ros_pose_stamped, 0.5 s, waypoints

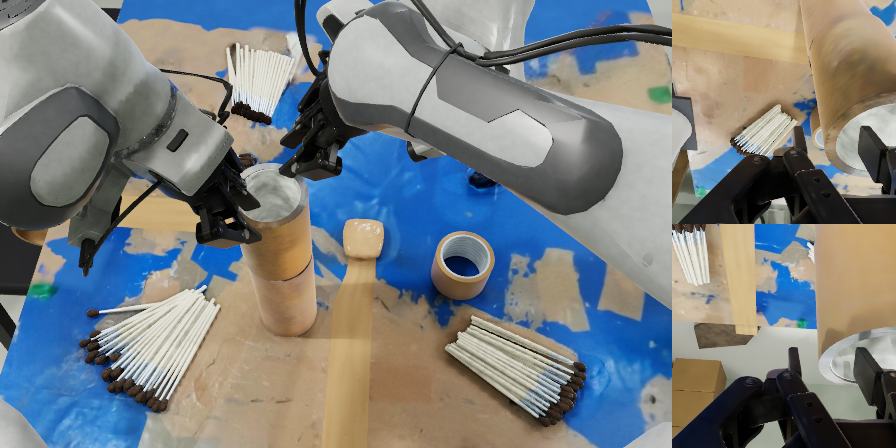R 401 58 379, 0 58 -81, -100 -5 -4, 40. L 304 97 383, 6 -37 -93, 99 15 1, 41. Camera -60 -23 993, 51 3 -86, 5 -100 0
right_pose: {position: {x: 0.4012, y: 0.0581, z: 0.3787}, orientation: {x: -0.693, y: 0.652, z: 0.210, w: 0.224}}
right_gripper: {position: 0.0404}
left_pose: {position: {x: 0.3038, y: 0.0971, z: 0.3830}, orientation: {x: 0.641, y: 0.744, z: -0.122, w: 0.146}}
left_gripper: {position: 0.0409}

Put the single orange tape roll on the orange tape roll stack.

right_pose: {position: {x: 0.3939, y: -0.0039, z: 0.4005}, orientation: {x: -0.673, y: 0.690, z: 0.187, w: 0.193}}
right_gripper: {position: 0.0401}
left_pose: {position: {x: 0.3047, y: 0.1653, z: 0.4016}, orientation: {x: 0.649, y: 0.738, z: -0.124, w: 0.138}}
left_gripper: {position: 0.0403}
